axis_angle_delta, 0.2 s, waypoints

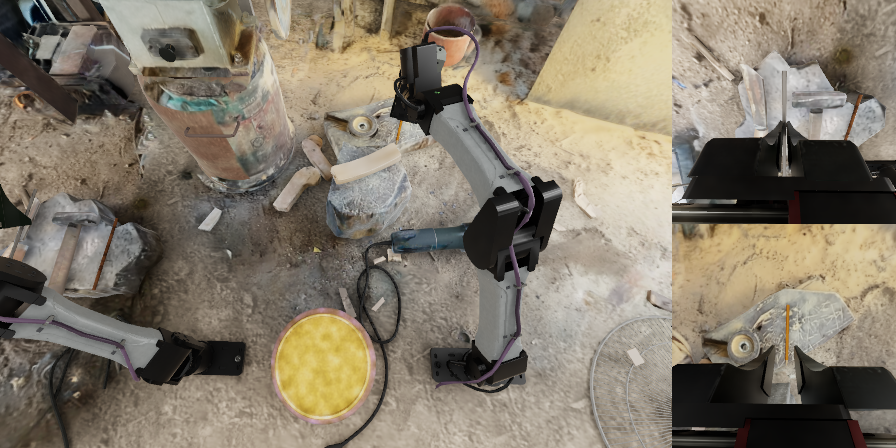R 595 -161 126, 76 -10 -64, -20 -98 -8, 29. L 274 695 133, 44 1 -90, 1 -100 0, 6. Camera 66 -3 704, 35 2 -94, 3 -100 -1

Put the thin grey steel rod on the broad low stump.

right position: 0.2 -0.1 0.1; rotation: -0.75 -0.61 -0.27 0.9; gripper: 3.0
left position: -0.8 0.5 -1.0; rotation: -0.05 0.92 -0.39 2.3; gripper: 0.0
